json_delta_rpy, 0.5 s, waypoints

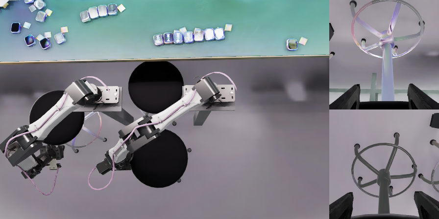R -252 161 405, 0 -2 -100, 100 3 0, 68. L -199 531 400, 40 -1 -91, -2 100 -2, 49. Camera -251 -121 1783, 18 6 -98, 0 -100 -6

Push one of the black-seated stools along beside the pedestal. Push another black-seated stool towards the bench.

{"right": {"position": {"x": 10.3, "y": -29.5, "z": -1.5}, "rotation": {"roll": -3.8, "pitch": -1.5, "yaw": -0.2}}, "left": {"position": {"x": 39.6, "y": -6.2, "z": 6.5}, "rotation": {"roll": -1.1, "pitch": -3.7, "yaw": 0.8}}}
